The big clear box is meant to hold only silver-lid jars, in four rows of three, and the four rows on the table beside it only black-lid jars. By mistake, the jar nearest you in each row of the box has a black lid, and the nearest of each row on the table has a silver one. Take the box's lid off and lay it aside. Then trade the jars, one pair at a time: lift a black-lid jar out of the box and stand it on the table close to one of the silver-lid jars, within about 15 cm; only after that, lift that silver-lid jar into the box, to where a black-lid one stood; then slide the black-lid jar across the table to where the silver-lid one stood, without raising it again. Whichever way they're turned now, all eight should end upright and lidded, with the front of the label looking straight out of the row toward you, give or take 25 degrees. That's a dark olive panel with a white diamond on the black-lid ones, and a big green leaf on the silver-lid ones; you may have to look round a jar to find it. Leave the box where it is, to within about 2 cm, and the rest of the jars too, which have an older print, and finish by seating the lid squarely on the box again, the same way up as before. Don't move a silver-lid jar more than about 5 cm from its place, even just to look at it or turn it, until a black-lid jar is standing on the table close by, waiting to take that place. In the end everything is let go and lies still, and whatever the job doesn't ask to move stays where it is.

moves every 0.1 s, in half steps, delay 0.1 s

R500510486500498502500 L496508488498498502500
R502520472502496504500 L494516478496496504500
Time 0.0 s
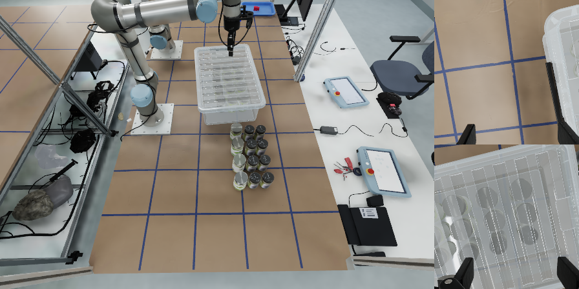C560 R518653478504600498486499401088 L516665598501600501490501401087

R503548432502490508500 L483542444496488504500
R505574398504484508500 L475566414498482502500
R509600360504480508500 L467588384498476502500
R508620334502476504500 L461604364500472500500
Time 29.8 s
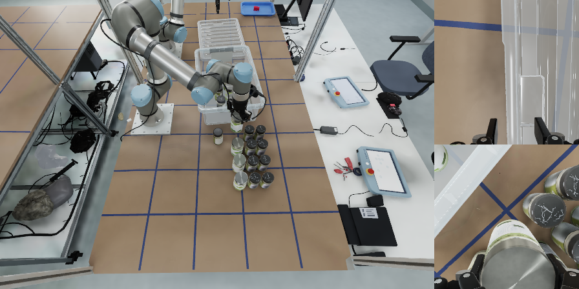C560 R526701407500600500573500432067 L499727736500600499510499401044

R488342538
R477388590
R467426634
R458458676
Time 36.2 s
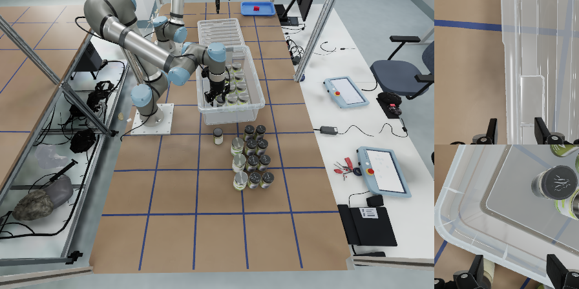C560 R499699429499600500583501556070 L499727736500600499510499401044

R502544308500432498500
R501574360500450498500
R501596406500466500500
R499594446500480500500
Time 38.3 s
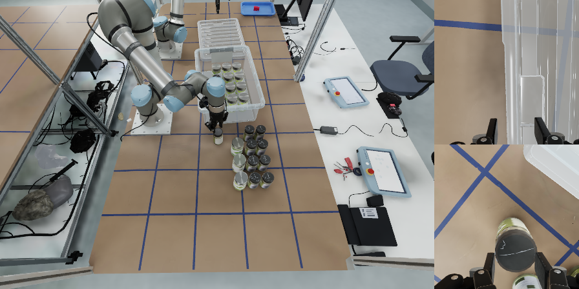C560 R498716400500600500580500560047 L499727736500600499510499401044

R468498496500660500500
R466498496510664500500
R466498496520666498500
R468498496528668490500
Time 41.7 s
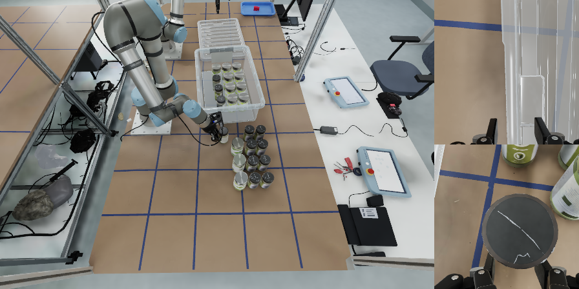C560 R503737402540591507516500401046 L499727736500600499510499401044

R606502525
R588502521
R560502515
R538502510
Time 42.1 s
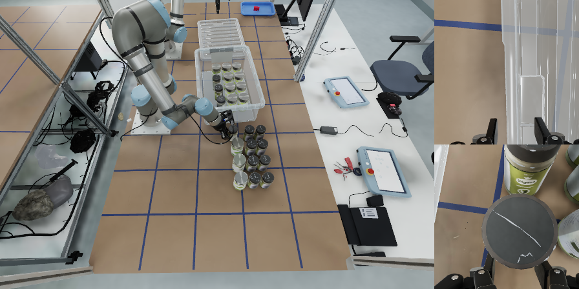C560 R516738405540591507516500401046 L499727736500600499510499401044

R520502504
R510502502
R504502500
hold
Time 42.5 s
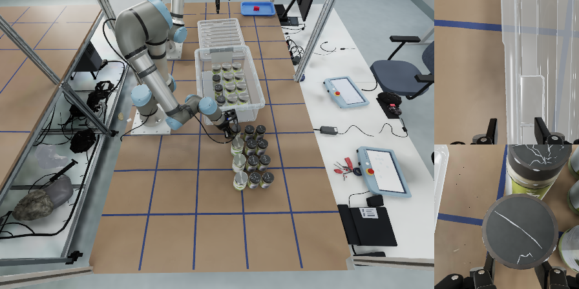C560 R520738406540591507516500401046 L499727736500600499510499401044

hold
hold
hold
hold
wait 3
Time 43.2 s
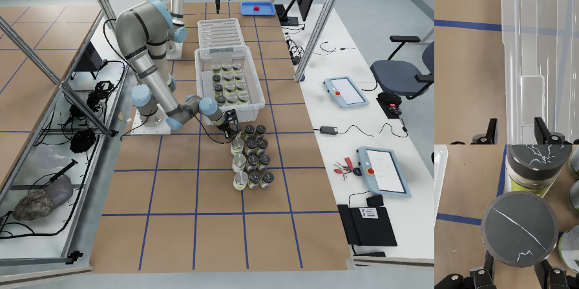C560 R520738405540591507516500401046 L499727736500600499510499401044

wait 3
R488496498
R476492496
R476476496
R480462496
R488418498498500512500
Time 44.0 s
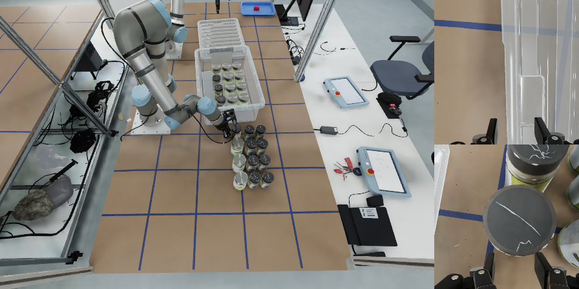C560 R518737405540591507516500401046 L499727736500600499510499401044

R492378498496500524500
R496334498492500534500
R496300500492500542500
R490294520490500544528
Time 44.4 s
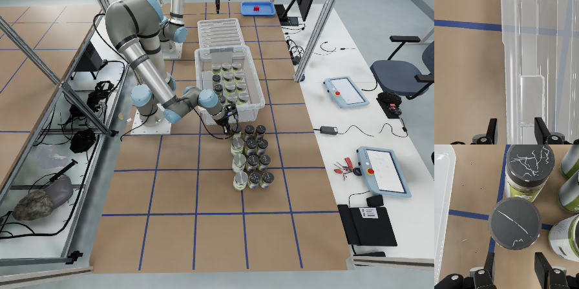C560 R517724405532594506516501401046 L499727736500600499510499401044

R486298540490502546528
R477338592490502548528
R469378638490502548527
R464422680494502536513
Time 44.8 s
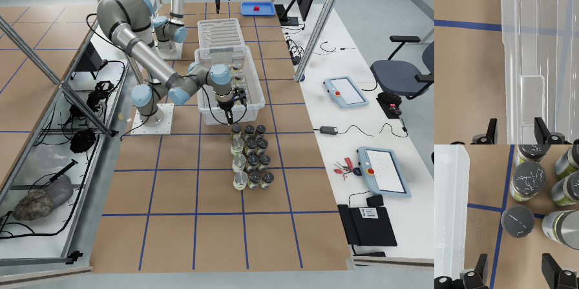C560 R515701410513599502515500401068 L499727736500600499510499401044

R460454706496502524500
R458474720496502514500
R458486728498502506500
R456494732
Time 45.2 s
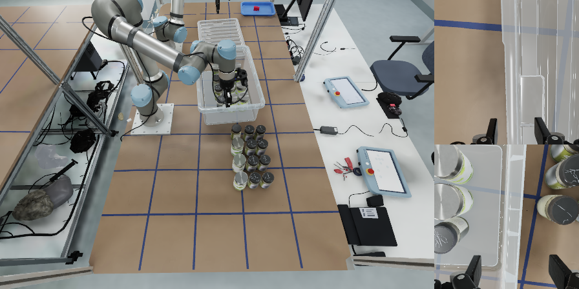C560 R511694433501600500515500401074 L499727736500600499510499401044

R454500734
R454506736
R456510736500502502500
R456520734
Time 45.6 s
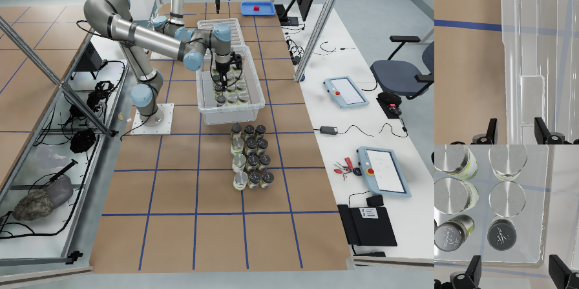C560 R506694462500600500514500401074 L499727736500600499510499401044

R458530734
R460550724500502500500
R462568714
R470588676
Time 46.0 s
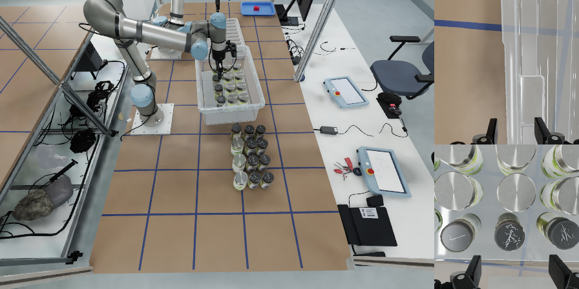C560 R501697490500600500513500401074 L499727736500600499510499401044

R475600640
R483594592
R489582558
R492558530
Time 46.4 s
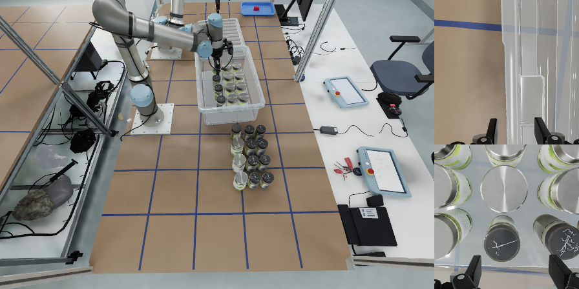C560 R498708508500600500513500401074 L499727736500600499510499401044

R496536516
R498522508
R500512504
R500508502
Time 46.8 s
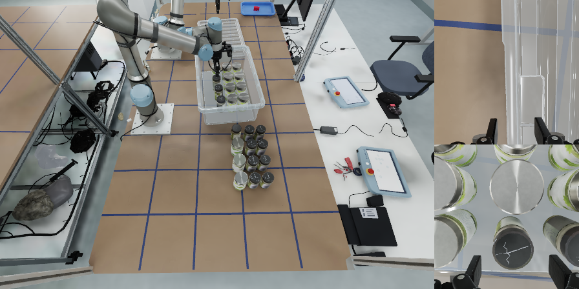C560 R497713511500600500513500401074 L499727736500600499510499401044

R500504500
hold
hold
hold
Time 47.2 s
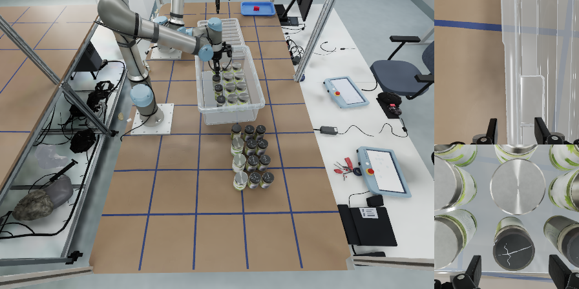C560 R497714511500600500513500401074 L499727736500600499510499401044

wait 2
R498518500
R498536500500502500500
R498566500
R498590500
R498588498
R498578498
